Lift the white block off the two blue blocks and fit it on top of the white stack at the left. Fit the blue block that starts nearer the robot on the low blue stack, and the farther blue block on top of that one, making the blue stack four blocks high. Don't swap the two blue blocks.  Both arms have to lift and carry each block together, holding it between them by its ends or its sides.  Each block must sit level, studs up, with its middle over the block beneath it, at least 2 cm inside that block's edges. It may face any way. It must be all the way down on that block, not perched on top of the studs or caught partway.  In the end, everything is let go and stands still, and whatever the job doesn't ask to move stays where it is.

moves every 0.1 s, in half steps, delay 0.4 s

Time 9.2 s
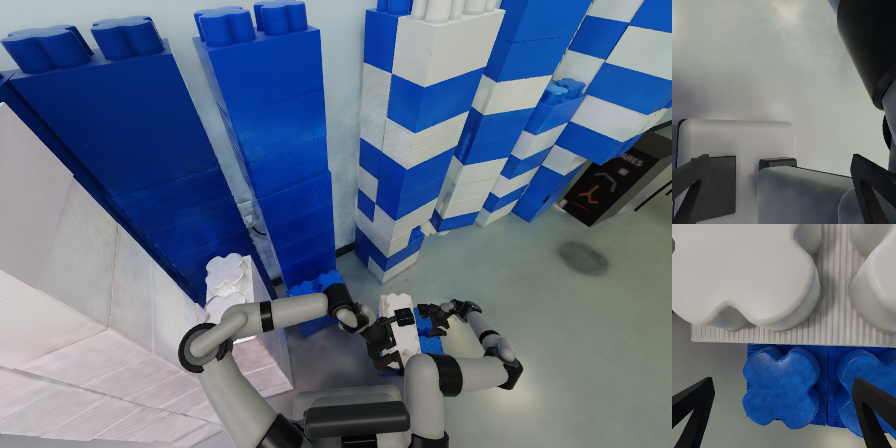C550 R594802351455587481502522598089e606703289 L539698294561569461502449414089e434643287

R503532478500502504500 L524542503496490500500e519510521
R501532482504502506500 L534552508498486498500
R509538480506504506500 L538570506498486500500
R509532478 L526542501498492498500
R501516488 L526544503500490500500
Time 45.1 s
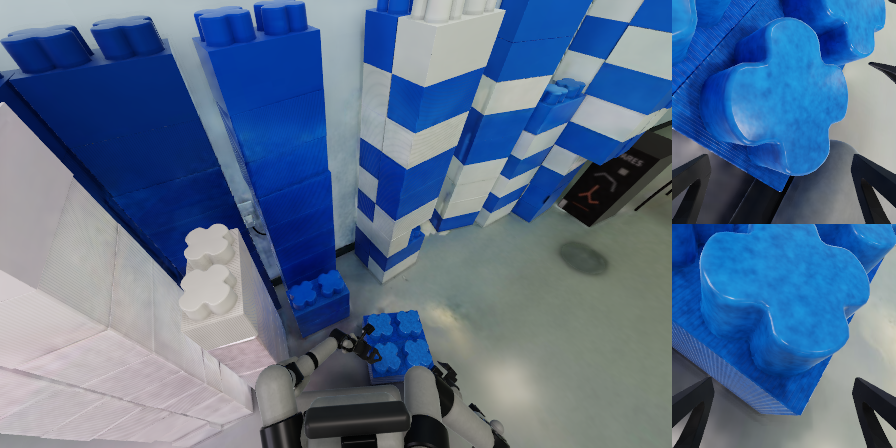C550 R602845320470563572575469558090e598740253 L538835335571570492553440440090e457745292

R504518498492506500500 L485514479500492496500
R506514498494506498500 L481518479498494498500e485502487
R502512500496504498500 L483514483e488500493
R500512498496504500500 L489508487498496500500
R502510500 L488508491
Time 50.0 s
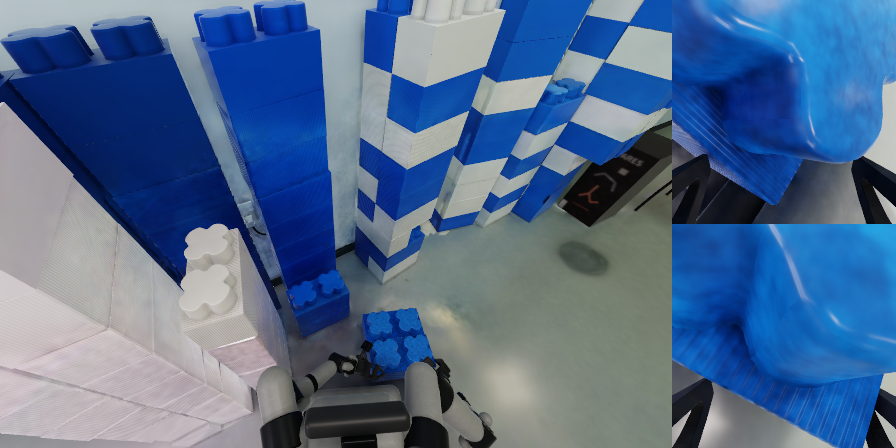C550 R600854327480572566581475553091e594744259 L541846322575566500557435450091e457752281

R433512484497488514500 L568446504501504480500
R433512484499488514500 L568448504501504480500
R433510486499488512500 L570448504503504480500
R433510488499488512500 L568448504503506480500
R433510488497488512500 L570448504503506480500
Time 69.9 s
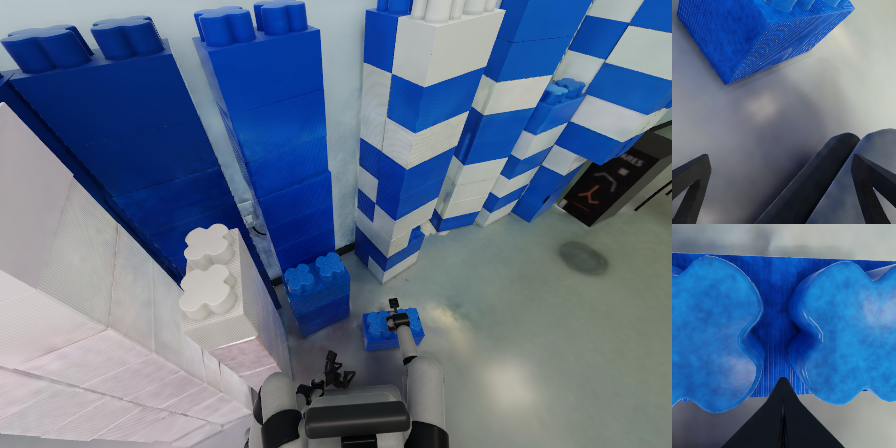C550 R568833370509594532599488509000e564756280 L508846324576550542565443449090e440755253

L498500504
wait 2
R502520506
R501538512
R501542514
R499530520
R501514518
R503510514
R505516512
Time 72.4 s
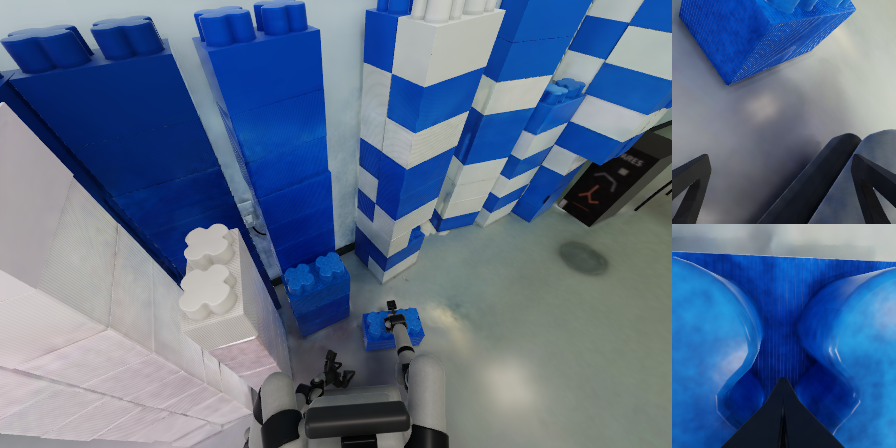C550 R568848374509595531599488510000e559750293 L507846324576550542565443449090e440755253

R504498502
R504498504
R506498502
R506498502
R506498502
R504498502
R504498502
R504498502
R504498502
R504498502
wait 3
R498500498500500500519
R494506494500500500519
R489510483500498500515
R483512473
R474512459
R471516450496496502500
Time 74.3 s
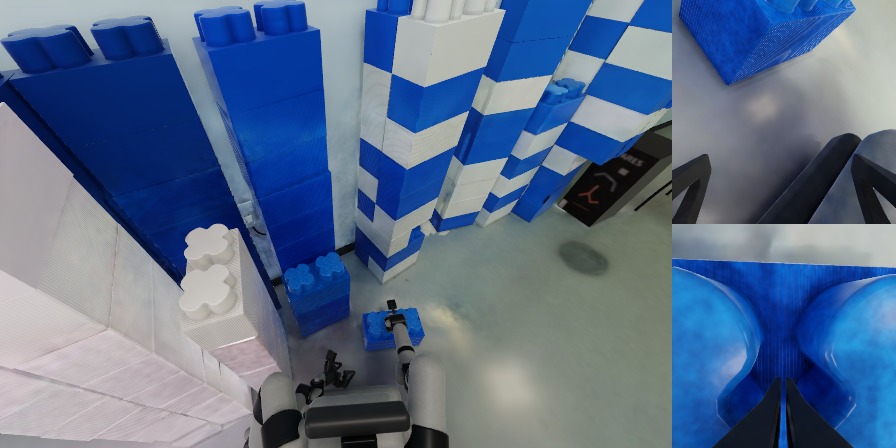C550 R568847375509594532599488509008e559751293 L507846324576550542565443449090e440755253

R465518442496496502500
R463516438494496500500
R458516428494496500500
R456518427494496502500
R471522442492498502500
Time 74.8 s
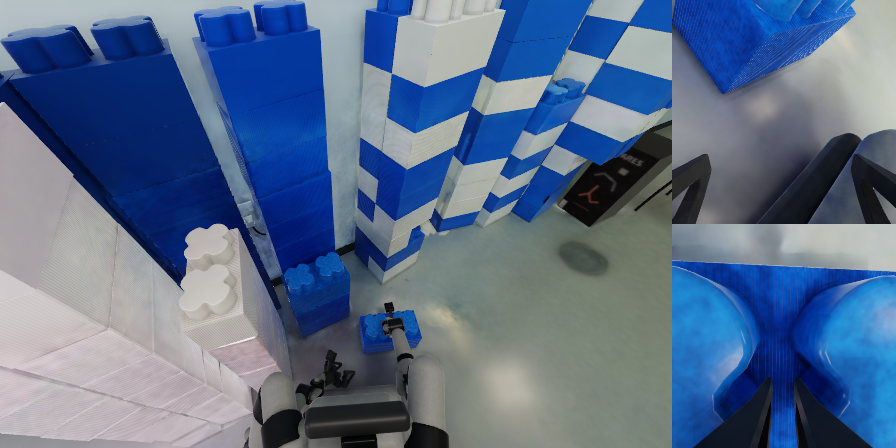C550 R564847371508593535599488511014e559755286 L507846324576550542565443449090e440755253

R475522449492498502500e482514465
R469522444492496502500e478514459
R467524440494496502500
R473522452492498504500
R474522455492498504500
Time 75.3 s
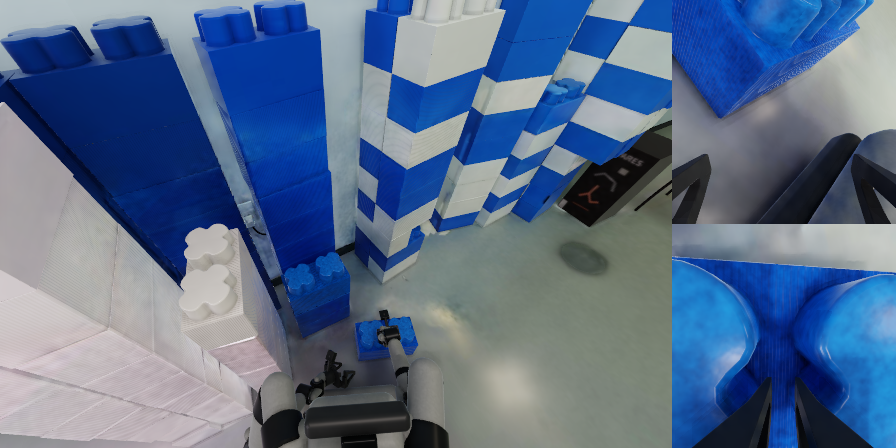C550 R558846362509593536598486513015e559759275 L507846324576550542565443449090e440755253

R474522455492498504500
R475522453492496502500
R476520457492496502500
R476518459492498504500e481506477
R482518463492498504500e479506481
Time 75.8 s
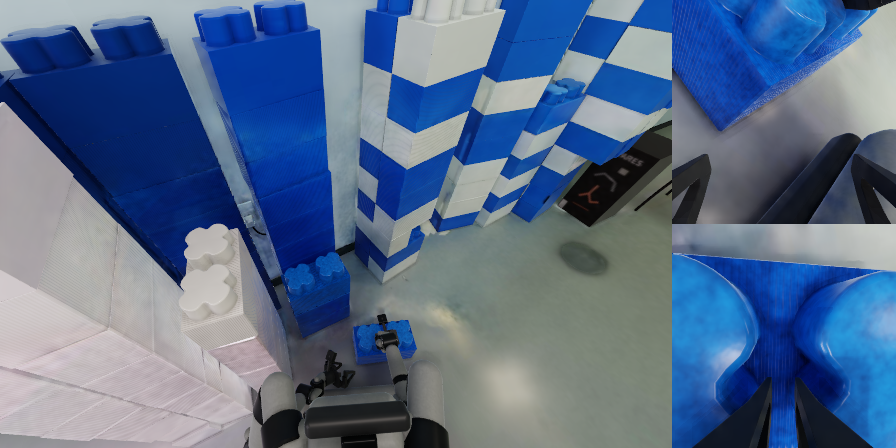C550 R555847357509593537598486514014e556761269 L507846324576550542565443449090e440755253

R482520463492498502500
R482520465492498502500
R482518463492498502500
R482518463492498502500
R486518467492498502500
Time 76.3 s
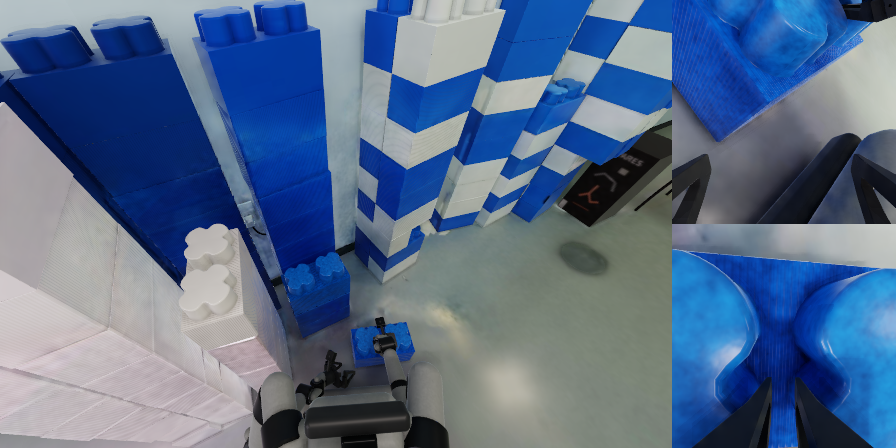C550 R552847354508593537598486515015e554762265 L507846324576550542565443449090e440755253

R487518473492500502500
R487518473492500502500
R489518473492498502500
R500500500500500500500
hold
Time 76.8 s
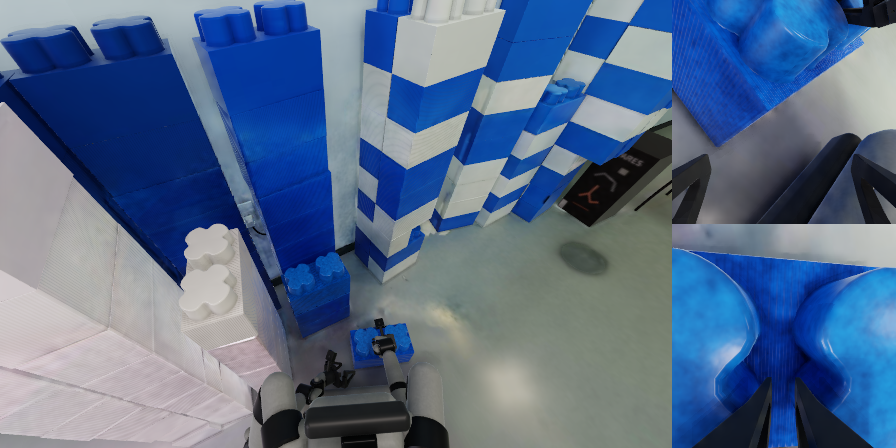C550 R551847352508593536598486515015e553762263 L507846324576550542565443449090e440755253

hold
R498504496
R496504496
R498502496
R498502496
R498502496
R498504496
R498504496
R498502498
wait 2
R498498496500500500496
R498494494
R495454478
R492412466
R493436478
R500500500
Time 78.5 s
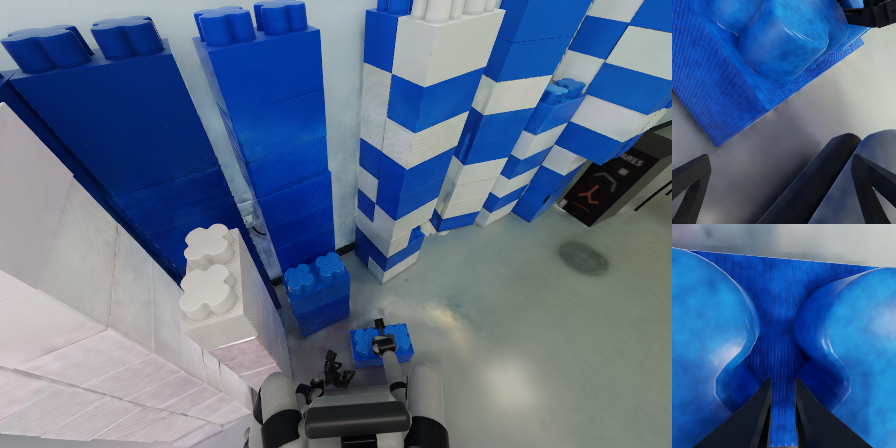C550 R551847352508593536598486515013e553762263 L507846324576550542565443449090e440755253

R500500500500500500500
R498486502
R499480510
hold
hold
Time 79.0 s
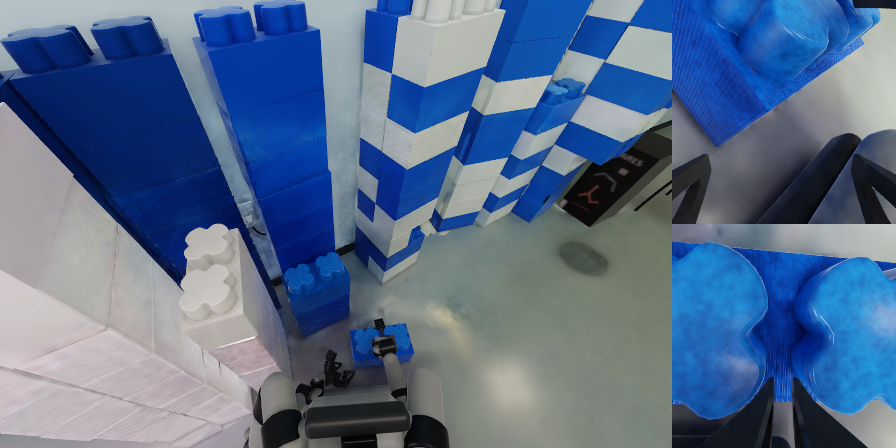C550 R550837347508593535598486515011e555762256 L507846324576550542565443449090e440755253

hold
R528498506506492504540 L502502508500498500500
R557494513514486507540 L503504518
R573488518518484507540 L503504522500496500500
R559482519518478509540 L506504530500494500500
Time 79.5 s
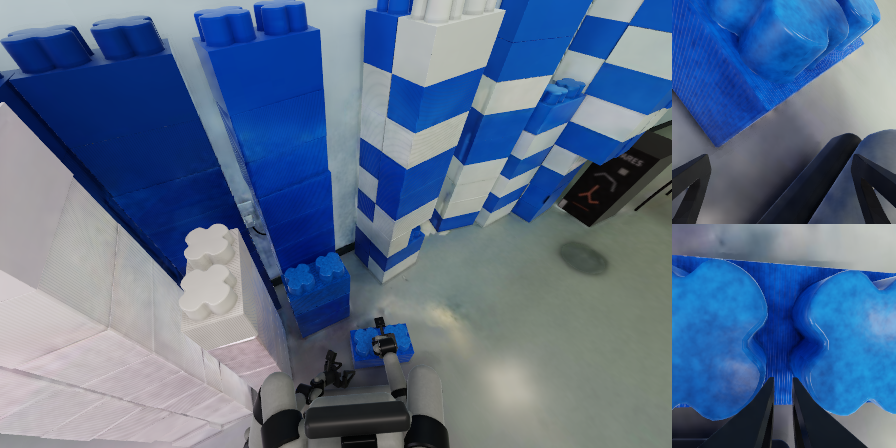C550 R550834349507592538598487515011e556762256 L507846324576550542565443449090e440755254

R547476521519470511534 L510508533498494498500
R543472518518466509518 L518506531500492498500
R535472512514466509505 L520500529506492500500
R520484499511464511500 L513500517506496502500
R523494489509464511500 L502502508
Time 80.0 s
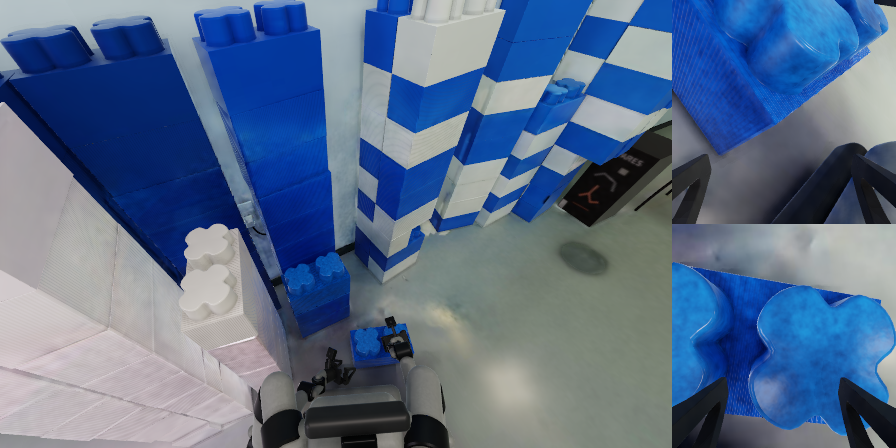C550 R561832353494587548596491527078e569759252 L508847328575550543566442452090e442756255

R534520470502472506500 L496502504
R546538456498482500500 L494502504
R538536458498488500500 L494502504
R536536462500494498500 L494502504
R542538466502498496500 L494502504
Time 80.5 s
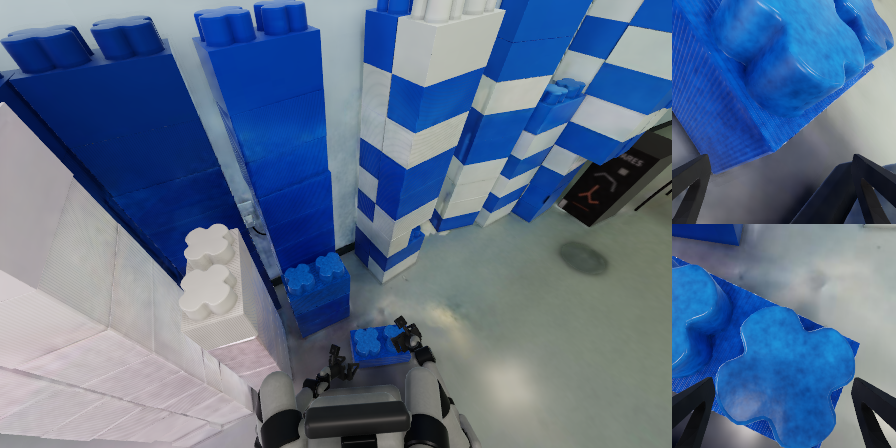C550 R569827354471580553584494554088e583753248 L512848332575548546567442453090e447758257

R548546461500500494500 L494502504
R532530472 L496502504
R527532477506502492500
R527536481513502491500
R529546474509502490500
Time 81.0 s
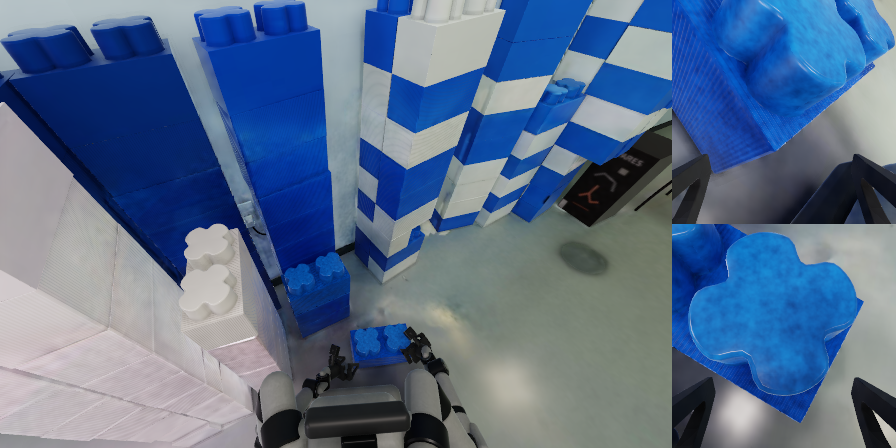C550 R579837345469580551580494559088e586750245 L512848332574548546567442453090e447758257

R517534479506500494500
R501528490510500497500
R490524499514500497500
R486522499512498499500
R488516501510498499500
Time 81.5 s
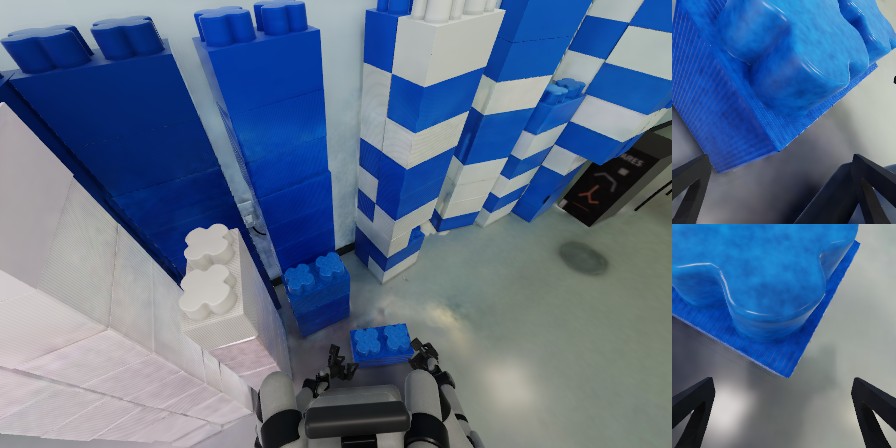C550 R588846338475579555581486557089e585751244 L511848332574549547567443453090e447758258

R494510506508498496500
R492508506508498498500
R492508504506498498500
R492508502506500498500
R490506503506498500500
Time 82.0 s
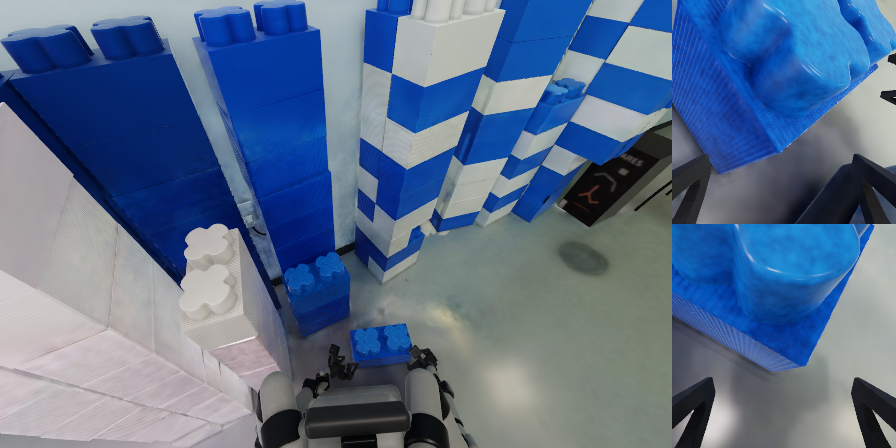C550 R587852336476575562580479556089e581753246 L511848333574549547567443453090e447758258

R490508503506498500500
R494504504
R494500506
R494498506
R496498506
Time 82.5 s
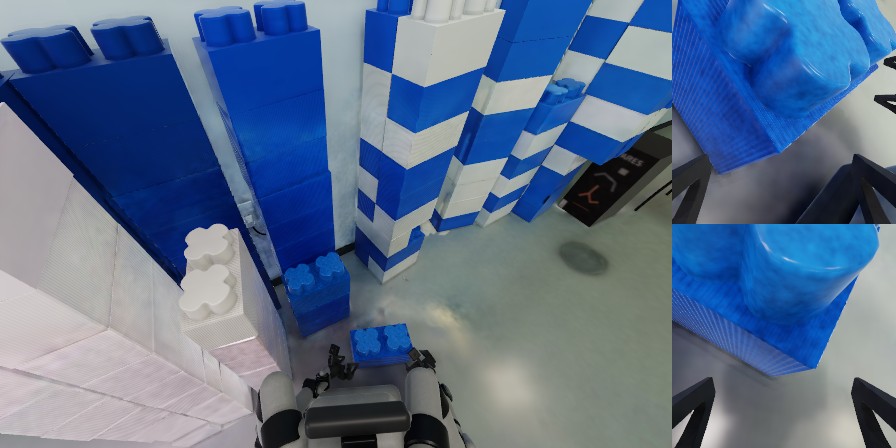C550 R586855336476572565580476555089e579755248 L511848333574549547568443453090e447758258

R494500504
R496498504
R494498504
R494498504
R496500502
R496500502
R494498504
R494498504
R494498504
R496500502
R496500502
R494498504
R494498504
R496500504
R496500502
R494498504
R494498504
R494500502
R496500502
R494500502
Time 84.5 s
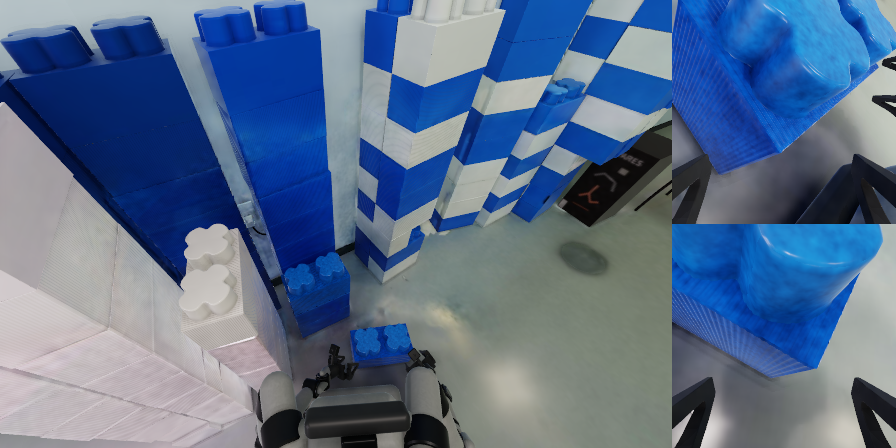C550 R586855336477572566580476555089e578755250 L511848333574549547568443453090e448758258

R494498504
R494498504
R489514517 L518510509
R482530529 L533522520
R476530541 L547518527
R475520547 L546508533
R476512539 L537504526
R474508527 L529502516
R477500517 L524498509
R482502505 L518494507
R484498505502498500500 L514492505500502496500
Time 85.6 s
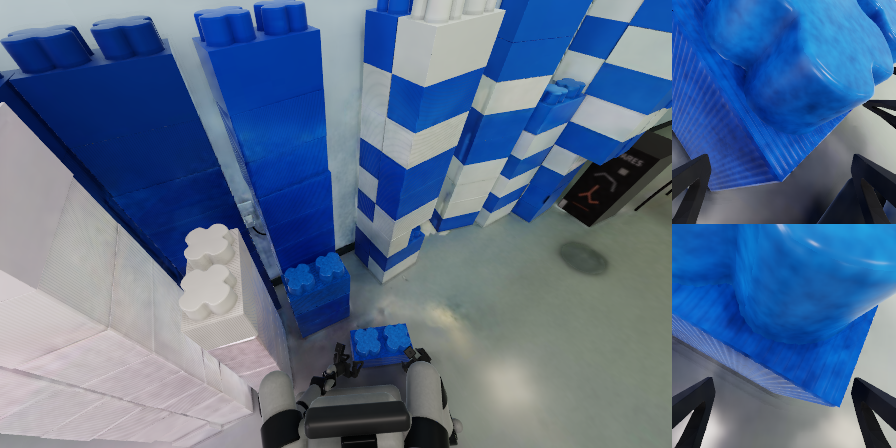C550 R583862341477572565580476555089e574757262 L518854336573550547569444454090e456760264

R482502497500496500500 L514492503
R478502497500494502500 L518490503502502494500
R470504496500492504500 L522486501502504494500
R462504496500492506500 L532482500502506492500
R452504497500490506500 L536480496501506490500
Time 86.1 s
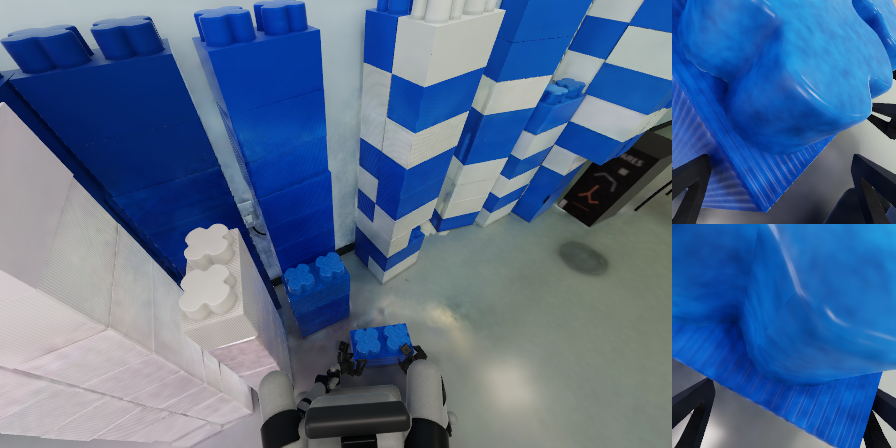C550 R580863344477571566580475555089e572757267 L522854338573549547568443454090e460760266

R446506495498488508500 L542476496501508488500
R438508493498486508500 L550472497503510488500
R436498496499486510500 L552462501505510486500
R434490498501486510500 L556452501505508484500
R438482497501488510500 L556444499503510486500
